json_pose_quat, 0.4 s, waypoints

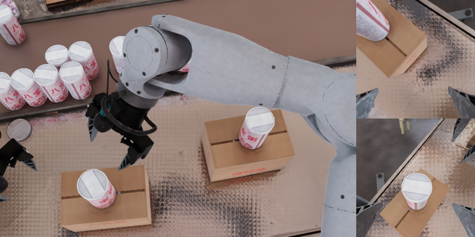R 337 128 353, -33 52 -79, 84 54 0, 82. L 340 337 253, -13 -25 -96, -61 78 -12, 82. Camera 91 34 1060, 38 -7 -92, -19 -98 0
{"right": {"position": [0.337, 0.128, 0.353], "rotation": [0.287, -0.456, -0.828, -0.156], "gripper": 0.082}, "left": {"position": [0.340, 0.337, 0.253], "rotation": [0.104, 0.315, -0.938, 0.100], "gripper": 0.082}}

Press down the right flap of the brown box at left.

{"done": true}
